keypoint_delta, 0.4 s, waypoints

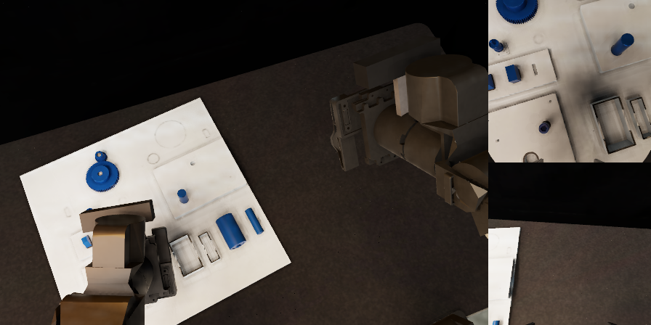R 173 536 262, -30 67 68, 91 -1 41, 73. L -146 685 72, -7 89 44, 98 -1 18, 52. Camera 756, 1 93 37, 100 -1 0

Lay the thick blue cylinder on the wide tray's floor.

R500500500500500500500500500 L616477570490512475511519440
